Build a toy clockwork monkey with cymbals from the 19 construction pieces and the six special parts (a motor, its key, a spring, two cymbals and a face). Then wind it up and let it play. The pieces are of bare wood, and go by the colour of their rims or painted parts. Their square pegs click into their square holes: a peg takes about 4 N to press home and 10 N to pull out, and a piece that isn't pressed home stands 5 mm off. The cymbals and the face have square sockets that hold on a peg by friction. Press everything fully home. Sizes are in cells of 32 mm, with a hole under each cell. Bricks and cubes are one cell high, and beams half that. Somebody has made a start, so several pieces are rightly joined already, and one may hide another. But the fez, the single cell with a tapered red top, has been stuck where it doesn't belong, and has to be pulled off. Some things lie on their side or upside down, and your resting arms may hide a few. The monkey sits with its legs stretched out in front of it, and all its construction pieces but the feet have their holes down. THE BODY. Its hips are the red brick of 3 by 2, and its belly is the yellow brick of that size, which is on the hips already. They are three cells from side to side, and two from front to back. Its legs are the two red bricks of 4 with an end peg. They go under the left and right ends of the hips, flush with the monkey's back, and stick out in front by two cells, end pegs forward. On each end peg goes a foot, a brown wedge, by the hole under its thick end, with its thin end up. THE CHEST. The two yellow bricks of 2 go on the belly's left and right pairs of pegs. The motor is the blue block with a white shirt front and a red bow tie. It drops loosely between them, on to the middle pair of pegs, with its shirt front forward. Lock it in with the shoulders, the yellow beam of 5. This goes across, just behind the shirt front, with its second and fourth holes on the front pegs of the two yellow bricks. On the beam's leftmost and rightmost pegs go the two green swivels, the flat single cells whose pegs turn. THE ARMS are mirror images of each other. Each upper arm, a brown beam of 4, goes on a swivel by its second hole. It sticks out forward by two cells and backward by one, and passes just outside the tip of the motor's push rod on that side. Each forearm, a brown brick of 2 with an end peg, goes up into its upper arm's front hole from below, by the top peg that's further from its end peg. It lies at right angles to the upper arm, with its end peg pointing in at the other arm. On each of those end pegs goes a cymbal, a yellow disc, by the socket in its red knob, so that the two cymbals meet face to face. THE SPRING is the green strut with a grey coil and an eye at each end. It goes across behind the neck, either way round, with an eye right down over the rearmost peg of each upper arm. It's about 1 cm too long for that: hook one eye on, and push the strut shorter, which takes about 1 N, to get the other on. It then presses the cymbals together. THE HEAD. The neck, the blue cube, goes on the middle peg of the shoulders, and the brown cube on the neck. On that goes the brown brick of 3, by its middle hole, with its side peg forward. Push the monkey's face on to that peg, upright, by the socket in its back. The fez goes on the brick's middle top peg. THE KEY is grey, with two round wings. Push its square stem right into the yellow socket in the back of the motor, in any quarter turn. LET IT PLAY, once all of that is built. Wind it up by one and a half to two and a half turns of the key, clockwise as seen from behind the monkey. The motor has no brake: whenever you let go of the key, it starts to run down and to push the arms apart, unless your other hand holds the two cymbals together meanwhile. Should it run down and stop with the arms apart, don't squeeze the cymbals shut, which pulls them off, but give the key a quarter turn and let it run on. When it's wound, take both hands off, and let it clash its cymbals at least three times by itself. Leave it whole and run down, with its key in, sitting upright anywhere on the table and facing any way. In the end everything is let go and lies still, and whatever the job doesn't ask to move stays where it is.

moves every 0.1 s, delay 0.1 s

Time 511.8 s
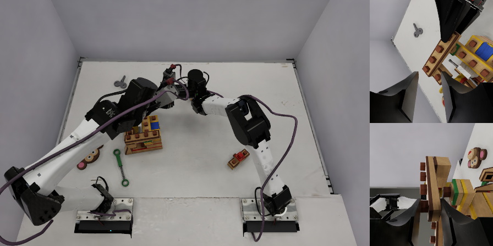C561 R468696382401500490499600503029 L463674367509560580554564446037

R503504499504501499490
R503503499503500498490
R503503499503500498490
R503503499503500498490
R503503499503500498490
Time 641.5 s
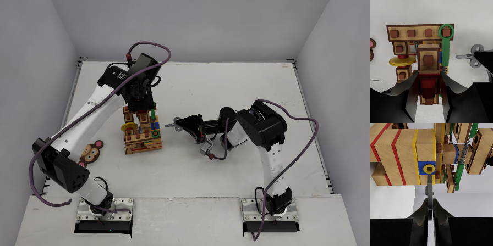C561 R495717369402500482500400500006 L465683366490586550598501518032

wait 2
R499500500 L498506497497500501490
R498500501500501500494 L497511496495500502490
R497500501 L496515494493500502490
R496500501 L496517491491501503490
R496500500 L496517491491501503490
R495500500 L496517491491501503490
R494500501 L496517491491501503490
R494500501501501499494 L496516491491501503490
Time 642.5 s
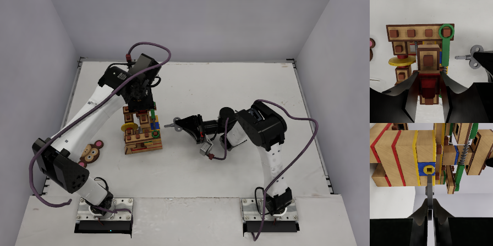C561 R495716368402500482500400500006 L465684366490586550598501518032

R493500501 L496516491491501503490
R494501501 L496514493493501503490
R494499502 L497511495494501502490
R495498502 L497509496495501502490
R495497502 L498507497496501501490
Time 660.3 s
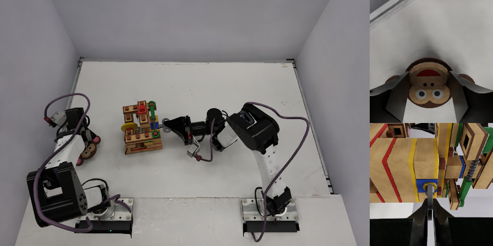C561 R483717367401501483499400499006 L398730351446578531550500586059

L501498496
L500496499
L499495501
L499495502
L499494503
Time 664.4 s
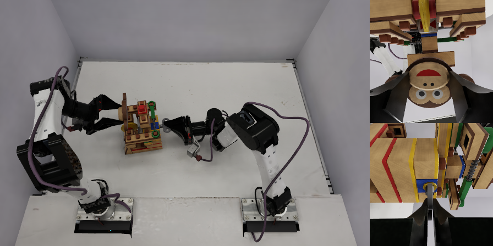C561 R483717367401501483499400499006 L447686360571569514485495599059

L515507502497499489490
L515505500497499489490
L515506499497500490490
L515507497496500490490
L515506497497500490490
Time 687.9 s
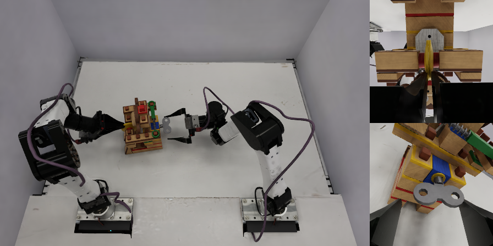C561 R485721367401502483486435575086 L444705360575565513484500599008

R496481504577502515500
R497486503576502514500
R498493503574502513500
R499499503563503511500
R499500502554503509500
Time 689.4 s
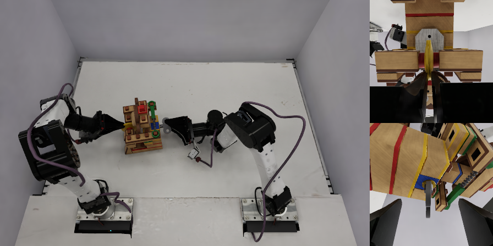C561 R484716368401500484505406465086 L444705360575565513484500599008

R499502501
hold
hold
hold
hold
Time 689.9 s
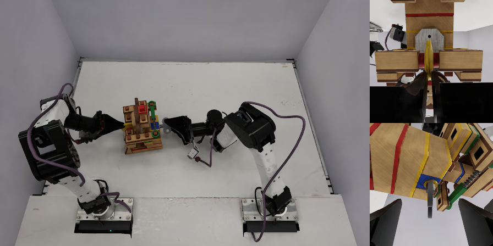C561 R484717368401501485505406466086 L444705360575565513484500599008

hold
hold
R500500499500499500460
R500500499500499500460
R500500500500499500460
R500500500500500500460
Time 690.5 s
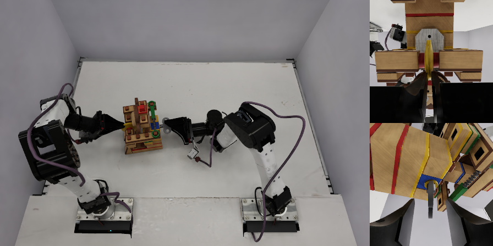C561 R484717368401501485504406466043 L444705360575565513484500599008

R500499501500500500460
R500499500500500500474
R500501500499500500494
R500501501499500500494
R500501501499500500494
R500501501489500498494
R500501501478500496494
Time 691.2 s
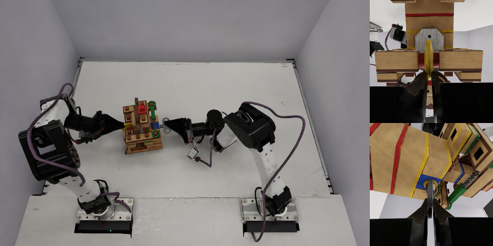C561 R484716368401501484505406466006 L444705360575565513484500599008

R500501501460500493494
R500501500445500490494
R500501499434500488494
R500501499428500487494
R501500498426500487494
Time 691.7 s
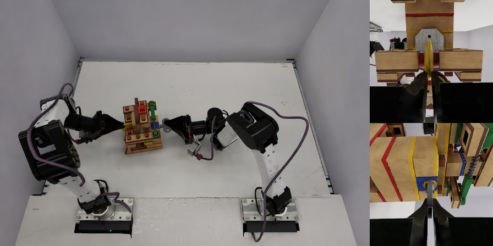C561 R484717368401500483497402518006 L444705360575565513484500599008

R501499498425500487494
R500498498424500487494
R500497499424500486494
R500497499424500486494
R500496499425501486494
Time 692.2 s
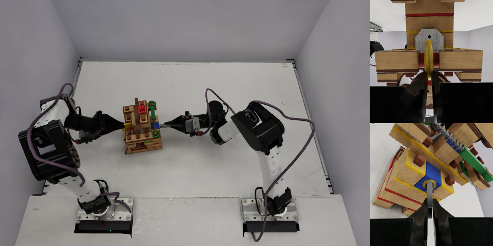C561 R484718368402500482485441580006 L444705360575565513484500599008

R500495499425502486494
R500495500426502487494
R500494501427502487494
R500494502428502488494
R500494503428503488494
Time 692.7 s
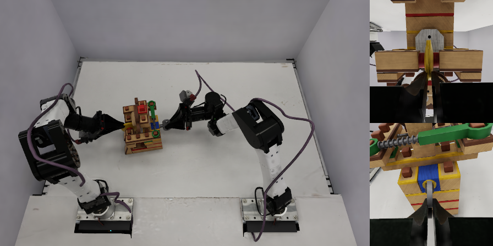C561 R484717366402501480482534592006 L444705360575565513483500599008

R499494504429503488494
R499494505429504487494
R499495506430504487494
R499495506430504487494
R499496507429504487494
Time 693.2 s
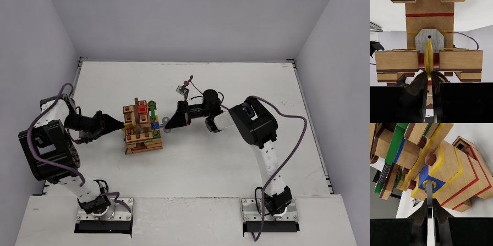C561 R484716366402500480491589544006 L444705360575565513483500599008

R499497507437505489494
R498498508446505490494
R498498508463505493494
R498499509478505496494
R498500508489505498494
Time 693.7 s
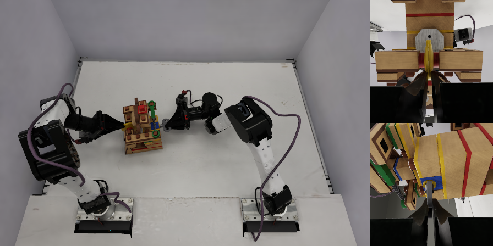C561 R484715366402500479505598479006 L444705360575565513483500599008

R498500508494505499494
R498501508497505499494
R498501508498505500494
R499501508499505500494
R499501508500505500494
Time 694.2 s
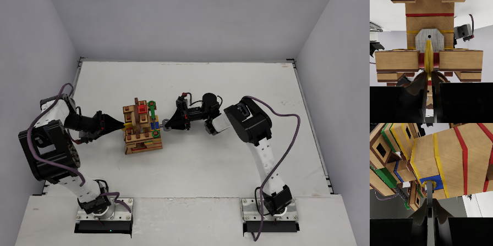C561 R484715366402500479506596474006 L444705360575565513483500599008

R498501508501505500494
R498501507501505500494
R498501506501504500494
R498501506501504500494
R498501506501504500494
R498500506501504500494
R498500506501504500494
R498501505501504500494
R497501505500504500494
R497501505500504500494
R498500506500504500494
R498500506500504500540
R498501506500504500540
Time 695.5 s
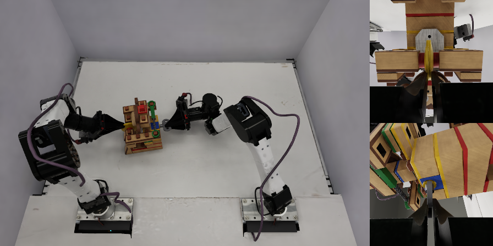C561 R484715367402500482505596474012 L444705360575564513483500599008

R499500503500502500540
R503499490501494500540
R505497485502491500539
R505498484502490500525
R505497486502491501500
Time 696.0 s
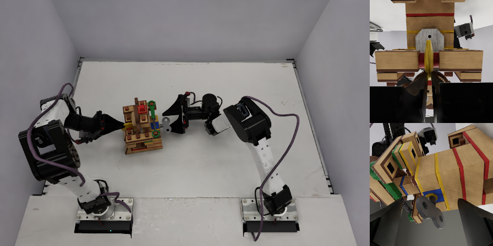C561 R482717372400501492503596472086 L444705360575564513483500599008

R505496486503491501500
R504496488503493501500
R503496491502494501500
R502496494512497503500
R502496497522498504500
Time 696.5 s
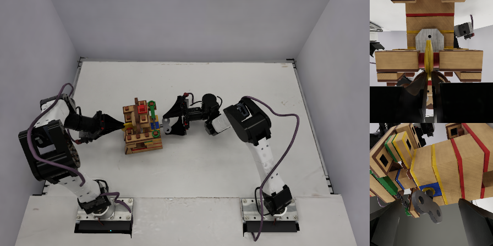C561 R483717369401501485505596473086 L444705360575564513483500599008

R501496500540500507500
R500494501554501510500
R499491502564501512500
R499489502569501513500
R500492502571501512500
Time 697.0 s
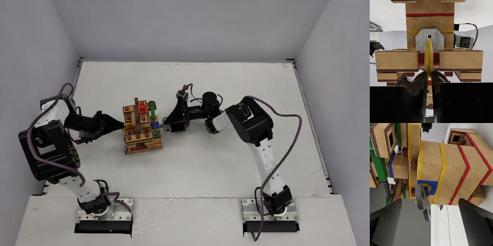C561 R484717367401500483495595530086 L444705360575564513483500599008

R500496503571502512500
R499498503571502512500
R498498504571502512500
R497498503571502512500
R496496504572502513500
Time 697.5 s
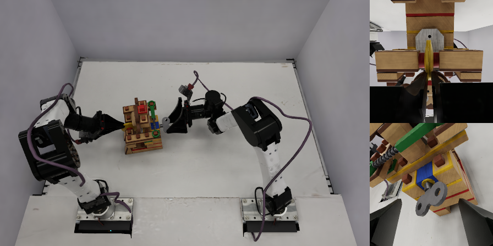C561 R485717366402501482485549586086 L444705360575564513483500599008

R496494505572502513500
R496493507573503514500
R496491508573503514500
R497489508574503515500
R497488509574503515500
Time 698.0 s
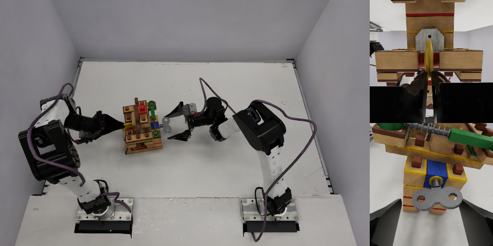C561 R485720366402502481482462591086 L444705360575564513483500599008

R497487508575503515500
R497487506574503515500
R497489505574503515500
R498493505572503514500
R499500504571503513500
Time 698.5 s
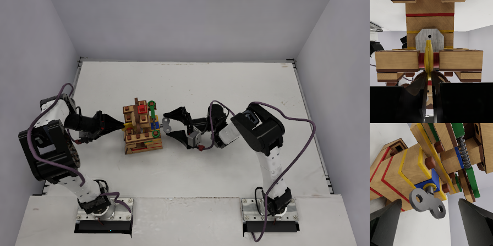C561 R484715367402500481495404527086 L444705360575564513483500599008

R500506503561504510500
R500506501552503509500
R500504501534503506500
R499503502520503503500
R499503503510503502500
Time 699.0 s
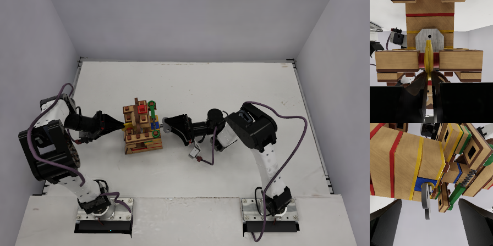C561 R484716367402500481505405470086 L444705360575564513483500599008

R498504504504503500500
R498505504501503500500
R498507504499503499500
R498507504498503499500
R499506503498502499500
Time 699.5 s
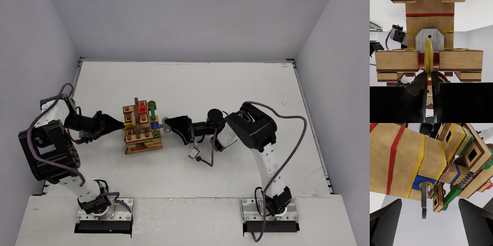C561 R484716368401500483506407465086 L444705360575564513483500599008

R499504502
hold
hold
hold
hold
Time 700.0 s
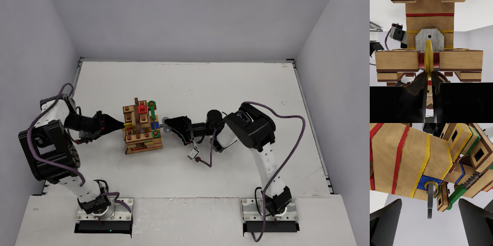C561 R484717368401501484505406465086 L444705360575564513483500599008

R499499498499499500460
R498500495499499500460
R498500496499499500460
R499500496499499500460
R501500499499500500460
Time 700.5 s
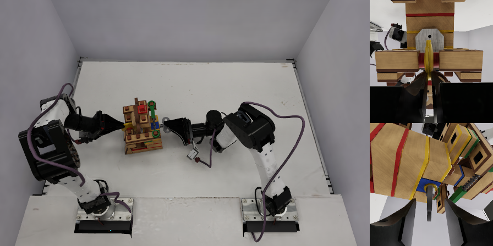C561 R483717367401501483505406465027 L444705360575564513483500599008

R501500500499500500474
R501500500499500500494
R501501500499500500494
R501501500499500500494
R501501500489500498494
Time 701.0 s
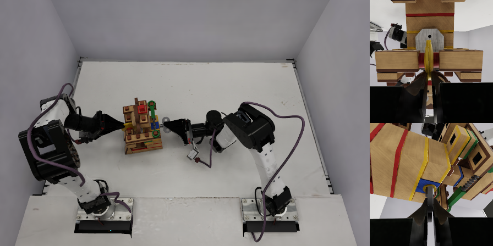C561 R483717367401501483505406466006 L444705360575564513483500599008

R501501500479500496494
R501501500461500493494
R501500500446500490494
R501501499435500488494
R501501499429500486494
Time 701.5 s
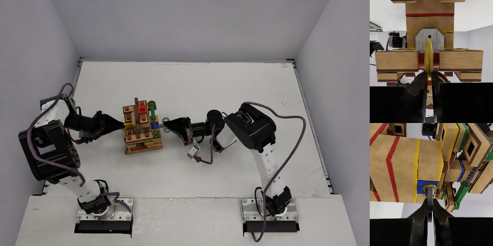C561 R483717367402499483500400502006 L444705360575564513483500599008

R501501499426500486494
R501501499424500485494
R501501499424499485494
R501501499423499485494
R501501498423499485494
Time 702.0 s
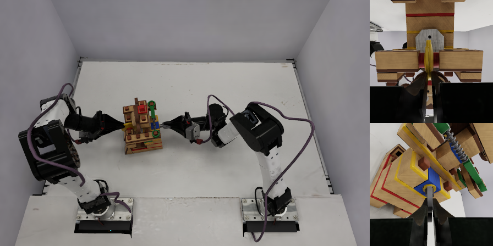C561 R483716367402499482488433573006 L444705360575564513484500599008

R501501498423500485494
R501501498423500484494
R501501498424500485494
R501501498424500485494
R501501498425500486494
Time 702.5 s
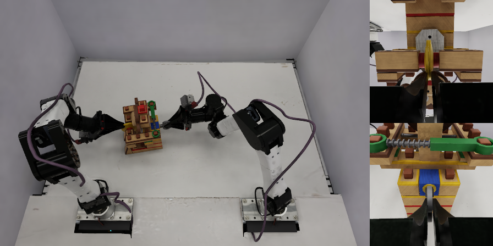C561 R483716367402499482482513598006 L444705360575564513484500599008

R501500498425500486494
R501500498425500486494
R501500499425500486494
R501500499425500486494
R501500499426500486494
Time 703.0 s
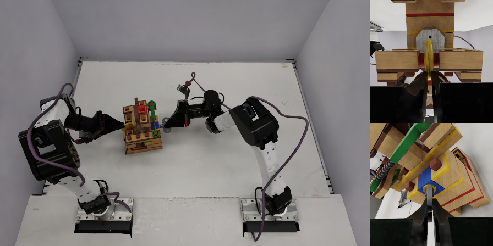C561 R483716367401499483490584554006 L444705360575564513484500599008

R501500499426500486494
R501500500435500488494
R501500500444500490494
R501499500462499493494
R501499501477499495494
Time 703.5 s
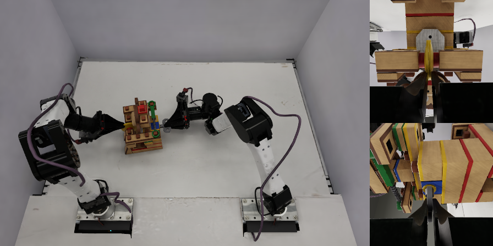C561 R483716367401500484502599485006 L444705360575564513483500599008

R501500501488500497494
R500500501494500498494
R501500501496500499494
hold
hold
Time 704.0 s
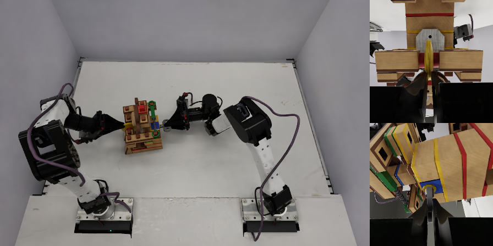C561 R483716367401500483504597475006 L444705360575564513483500599008

hold
hold
hold
R500500500501500500540
R500500500501500500540
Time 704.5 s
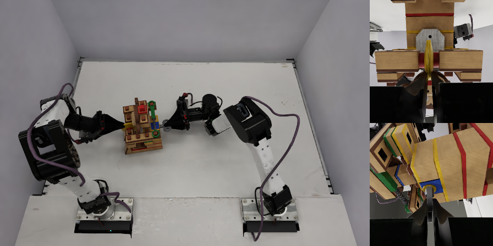C561 R483716367401500483505596474012 L444705360575564513483500599008

R500500499501500500540
R500499500501500501540
R500499499502500501539
R500499500502500501525
hold
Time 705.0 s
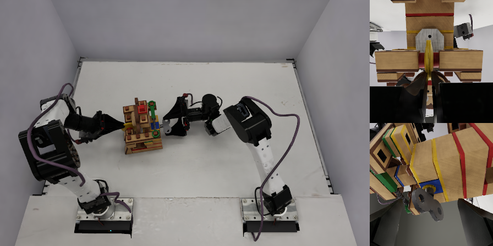C561 R483716367401501483505596473086 L444705360575564513483500599008

hold
hold
hold
R500500500512500502500
R500500500522500504500
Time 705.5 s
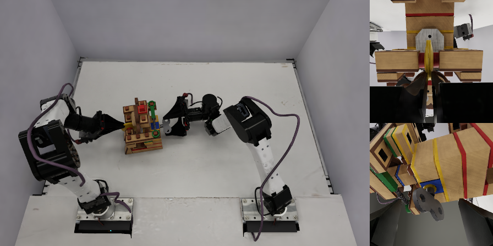C561 R483716367401500483504597475086 L444705360575564513483500599008

R500500500539500507500
R500498500553500509500
R499496501563500511500
R499491501569500512500
R500486501572500513500
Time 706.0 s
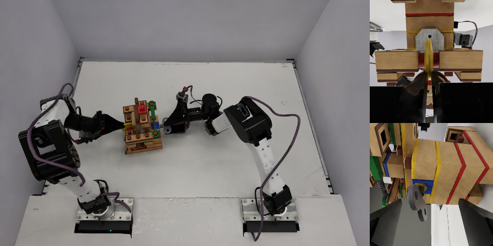C561 R483719367401500483496596528086 L444705360575564513483500599008

R501486500573500513500
R500489499573501512500
R499493499572501512500
R498493499572500512500
R498493500572500512500
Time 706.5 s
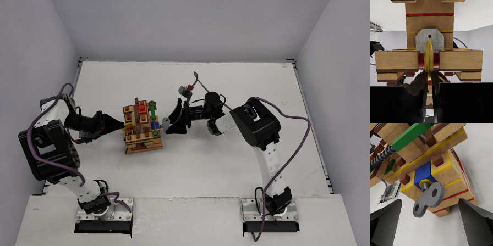C561 R484719366401500483485543589086 L444705360575564513483500599008

R498490501573500513500
R499488501574500513500
R498485502575500514500
R498484502576500514500
R498483502576500515500
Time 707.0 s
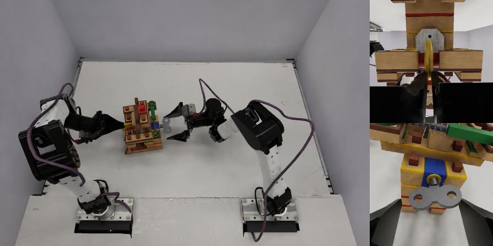C561 R484721366401502483484463591086 L444705360575564513483500599008

R499483501576500514500
R499482501575500515500
R499485500574500514500
R499489499574500514500
R499497498572501512500
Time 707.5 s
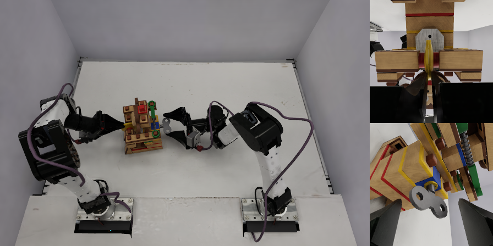C561 R484716368401500483496404528086 L444705360575564513483500599008

R500502496562501510500
R500501495553501508500
R500498495536500505500
R500498496521500503500
R499499496510500501500
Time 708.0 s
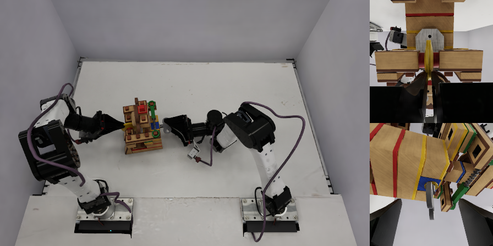C561 R484716368401500484505405469086 L444705360575564513483500599008

R499502497504500500500
R499503497
R499504497
R499505498
R499504498
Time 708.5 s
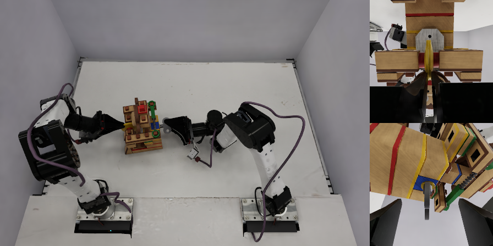C561 R484716368401500484506407464086 L444705360575564513483500599008

R500505499
R501505499
R501504499
R501504499
R500503500
hold
